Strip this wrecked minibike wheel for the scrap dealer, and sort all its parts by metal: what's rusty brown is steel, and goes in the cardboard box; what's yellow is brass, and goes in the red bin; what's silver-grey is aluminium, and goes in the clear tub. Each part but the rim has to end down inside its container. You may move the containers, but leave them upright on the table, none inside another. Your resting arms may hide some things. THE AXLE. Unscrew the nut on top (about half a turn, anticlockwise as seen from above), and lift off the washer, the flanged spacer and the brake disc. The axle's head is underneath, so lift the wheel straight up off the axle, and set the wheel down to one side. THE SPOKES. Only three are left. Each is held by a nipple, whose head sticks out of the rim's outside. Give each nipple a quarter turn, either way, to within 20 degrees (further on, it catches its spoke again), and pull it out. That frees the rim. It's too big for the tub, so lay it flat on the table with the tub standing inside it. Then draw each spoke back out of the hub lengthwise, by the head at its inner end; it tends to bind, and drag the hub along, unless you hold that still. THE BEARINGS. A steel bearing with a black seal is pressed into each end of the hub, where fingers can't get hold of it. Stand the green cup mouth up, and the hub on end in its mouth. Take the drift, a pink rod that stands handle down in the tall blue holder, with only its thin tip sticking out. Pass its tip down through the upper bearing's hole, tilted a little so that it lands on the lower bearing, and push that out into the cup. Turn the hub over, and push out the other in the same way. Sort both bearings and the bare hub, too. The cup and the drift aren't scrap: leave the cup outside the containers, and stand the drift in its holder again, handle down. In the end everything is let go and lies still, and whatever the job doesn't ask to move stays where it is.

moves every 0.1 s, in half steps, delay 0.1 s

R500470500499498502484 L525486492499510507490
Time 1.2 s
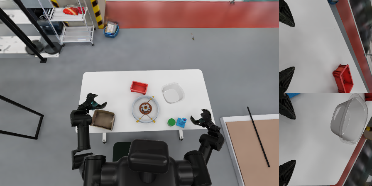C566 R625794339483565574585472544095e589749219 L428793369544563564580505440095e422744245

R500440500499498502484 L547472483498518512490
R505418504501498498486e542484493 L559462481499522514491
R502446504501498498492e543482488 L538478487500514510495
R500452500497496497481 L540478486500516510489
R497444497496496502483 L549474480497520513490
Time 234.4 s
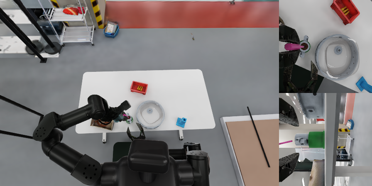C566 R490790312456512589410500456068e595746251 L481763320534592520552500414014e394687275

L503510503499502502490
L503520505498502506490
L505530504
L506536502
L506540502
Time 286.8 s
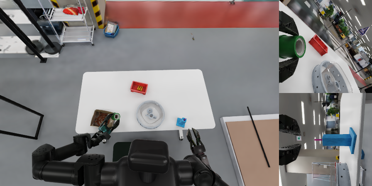C566 R600767298478500598402500478024e625706194 L461780326556525579557558442056e384699241

L461494507506526528490
L461498510506526528490
L461500510509526527490
L461504510509524527490
L461508507506524528490
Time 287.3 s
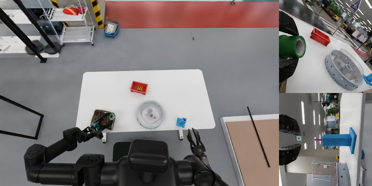C566 R600767298478500598402500478024e625706194 L451782326566537565525571434056e382692240

L461510507506526528490
L461510510507526526490
L461512510507526526490
L464514510506526528490
L466512511506522525490
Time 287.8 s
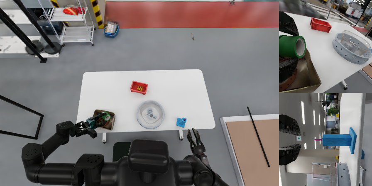C566 R600767298478500598402500478024e625706194 L440788326568555549486575435056e382691241

L473506512507520521490
L481506508505516517490
L491500508504508508490
L494500508503508505490
L491502505502510507490
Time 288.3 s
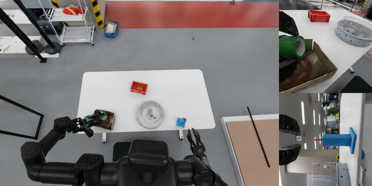C566 R600767298478500598402500478024e625706194 L435790326566562543470574440056e382691243

L488502508502510510490
L491502508502508510490
L492502507504508508490
L492500507504508508490
L495498506502506504490
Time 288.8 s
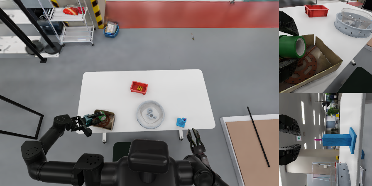C566 R600767298478500598402500478024e625706194 L432792326564567538459571443056e383692245

L502494507
L503496505
L503496505
L503496505
L503496505
L503496503
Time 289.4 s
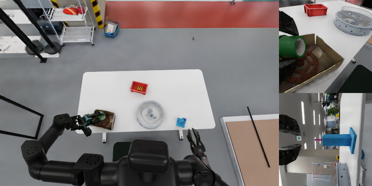C566 R600767298478500598402500478024e625706194 L432792327564568537457571444056e383692245

hold
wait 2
L500500500517516508490
L500500500532530518490
L499498502537536522490
L502496501535538520490
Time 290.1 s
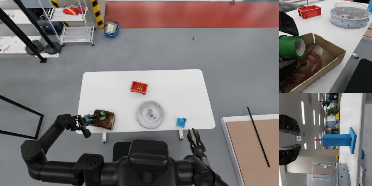C566 R600767298478500598402500478024e625706194 L432792327564567538444574462056e383691245

L500496503535538520490
L500496503537536522490
L500498503537536522490
L503500497535538520490
L502502494535538520490
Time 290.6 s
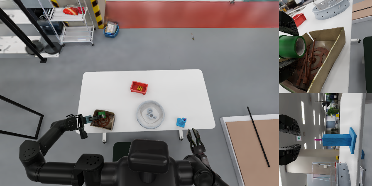C566 R600767298478500598402500478024e625706194 L432792328564567538424564514056e382689243

L502502494535536520490
L501504493535536520490
L501504493535538520490
L501504493534538522490
L502504494534538522490
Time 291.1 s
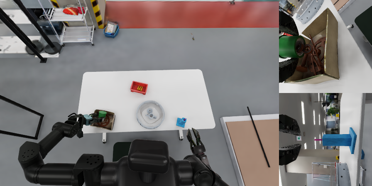C566 R600767298478500598402500478024e625706194 L432791328564567538426540554056e382688241

L502504494535538520490
L501504493535536520490
L498506493518520512490
L497506495503504503490
L497504497
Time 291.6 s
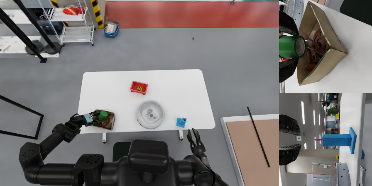C566 R600767298478500598402500478024e625706194 L432792327564567538440513579056e382688241

hold
hold
hold
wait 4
L500500500480480489490
L500500500460458476490
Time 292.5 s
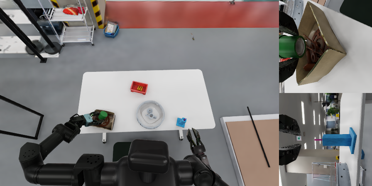C566 R600767298478500598402500478024e625706194 L432792327564567538437517576056e382688241

L503492505454452471490
L501492508456452472490
L501492508456450472490
L501494506453450472490
L501494506453452472490
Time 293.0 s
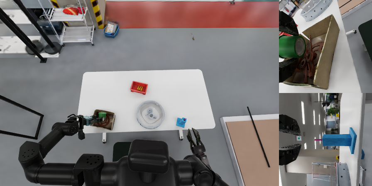C566 R600767298478500598402500478024e625706194 L432793326564567538423558527056e382689242

L501494508456452472490
L498494506456450472490
L499496504454450471490
L500496503453450470490
L501500498451452471490
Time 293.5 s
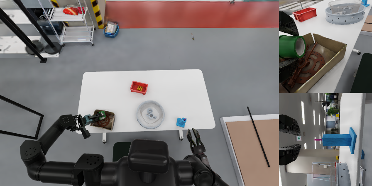C566 R600767298478500598402500478024e625706194 L432792328563567539447574459056e382690244

L501476496470462471490
L501448498491472470490
L507446495495474471490
L519454492495474471490
L535468492497474469490
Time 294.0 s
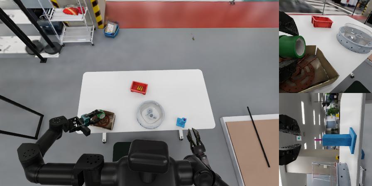C566 R600767298478500598402500478024e625706194 L433783328567557548479576438056e382689241

L542478493497474469490
L552488490494474469490
L557492489494476469490
L560494489495476468490
L563496492495474468490
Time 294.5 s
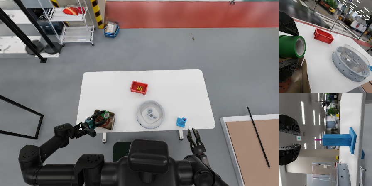C566 R600767298478500598402500478024e625706194 L443779328566541563516575435056e381688238

L567498490495474468490
L569496491495476468490
L569496491495476468490
L567496493497474469490
L567496490495476468490
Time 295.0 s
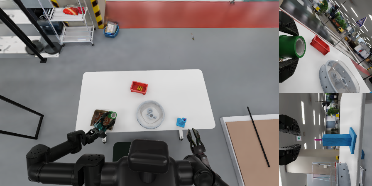C566 R600767298478500598402500478024e625706194 L458778328555525579553562443056e383697240

L569496491496476466490
L566496494498474468490e523566500
L567496493496474466490e528570497
L562496493496474466490
L561496495496474466490
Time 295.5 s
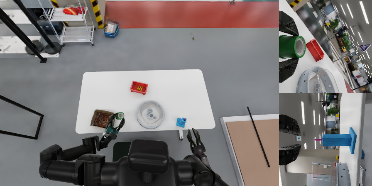C566 R600767298478500598402500478024e625706194 L472779328540515591580542458056e390712241

L559498496496474466490
L555502495497474469490
L544510497497474469490
L537514499498474468490
L521532499498474468490
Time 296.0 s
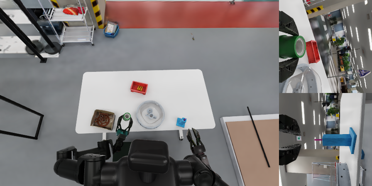C566 R600767298478500598402500478024e625706194 L483782327520510598596517479056e402729242

L511546499498474468490
L504534498499484482490
L506528499501494493490
L500526503501496496490
L502528501e527520483
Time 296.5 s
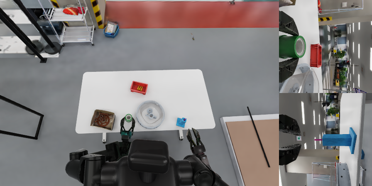C566 R600767298478500598402500478024e625706194 L484791327509510599600503491056e413740240

L503522500501498496490e524518483
L500516500502496494490
L503506500
L504504501
L503504500
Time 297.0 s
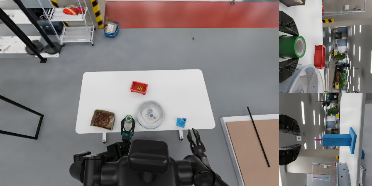C566 R600767298478500598402500478024e625706194 L484797327506510599600501494056e418743237

L504506501
L504508501
L504506501
L503500500501502498517
L504500498500502500517
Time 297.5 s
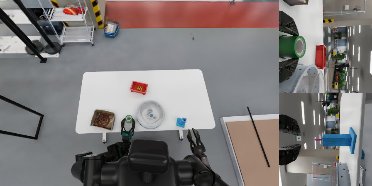C566 R600767298478500598402500478024e625706194 L484799327507509599600500493056e420744237

L501500498500502500515
L501498498500500500508
hold
hold
hold
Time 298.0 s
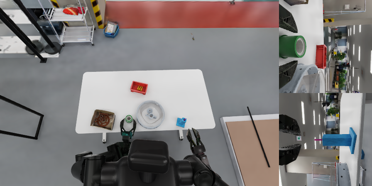C566 R600767298478500598402500478024e625706194 L484799327507509599600500493072e418743237

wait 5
L500454497
L499406494
L499384482
L499386469
L499392456e448458469
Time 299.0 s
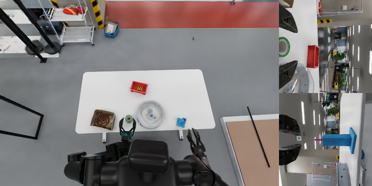C566 R600767298478500598402500478024e625706194 L484779324506509599600501494072e409737236

L499394450e454458461
L495438468
L498482490
hold
hold
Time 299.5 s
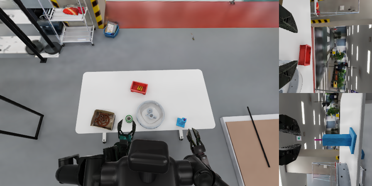C566 R600767298478500598402500478024e625706194 L484765317507509599600500493072e402731232

hold
hold
hold
hold
hold
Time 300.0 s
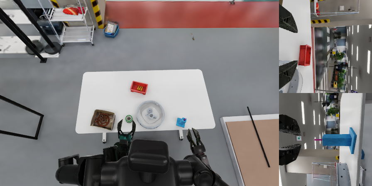C566 R600767298478500598402500478024e625706194 L484766317507509599600500493072e402731232

hold
hold
hold
hold
hold
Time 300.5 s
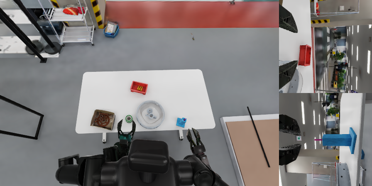C566 R600767298478500598402500478024e625706194 L484766317507509599600500493072e402731232

done
